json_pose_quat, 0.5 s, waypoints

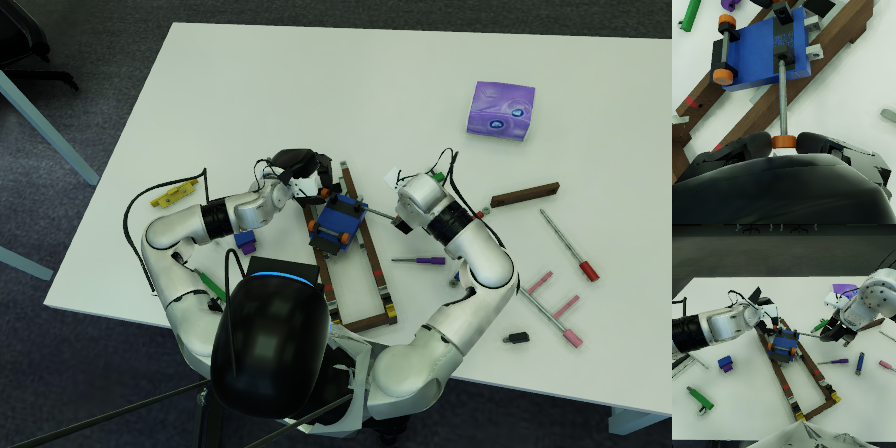R 312 -84 81, -16 64 -75, 88 -25 -40, 18, tips -28 74 127, -28 100 122, -56 44 53. L 352 70 82, -8 -50 -87, 96 -26 6, 19, tips 22 70 121, 27 100 123, 53 40 49. Camera -98 -164 902, 42 21 -88, 20 -97 -14
{"right": {"position": [0.312, -0.084, 0.081], "rotation": [0.332, -0.781, -0.515, -0.119], "gripper": 0.018, "thumb": [-0.028, 0.074, 0.127], "index": [-0.028, 0.100, 0.122], "middle": [-0.056, 0.044, 0.053]}, "left": {"position": [0.352, 0.070, 0.082], "rotation": [0.181, 0.773, 0.579, -0.187], "gripper": 0.019, "thumb": [0.022, 0.070, 0.121], "index": [0.027, 0.100, 0.123], "middle": [0.053, 0.040, 0.049]}}

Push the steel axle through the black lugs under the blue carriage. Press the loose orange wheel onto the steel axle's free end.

{"right": {"position": [0.313, -0.079, 0.081], "rotation": [0.333, -0.782, -0.514, -0.119], "gripper": 0.000, "thumb": [-0.028, 0.075, 0.127]}, "left": {"position": [0.351, 0.064, 0.082], "rotation": [0.180, 0.773, 0.579, -0.187], "gripper": 0.000, "index": [0.028, 0.101, 0.123]}}
